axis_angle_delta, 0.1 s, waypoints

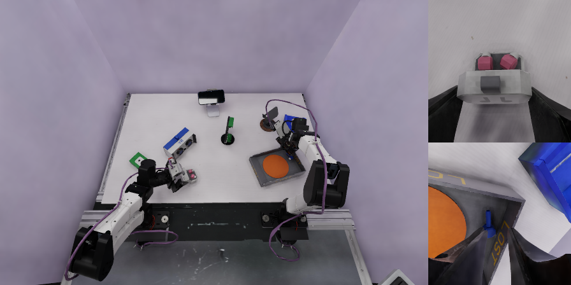R 322 -372 76, 45 -4 -89, 54 -78 31, 22. L 185 148 65, 42 -82 -39, -90 -42 -8, 67. Camera -173 11 951, 52 -1 -85, -1 -100 0

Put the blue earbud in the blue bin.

right position: -0.6 -0.1 0.0; rotation: 0.11 0.99 -0.04 1.6; gripper: 2.2
left position: 0.0 0.0 0.0; rotation: -0.64 -0.46 -0.62 0.6; gripper: 2.7
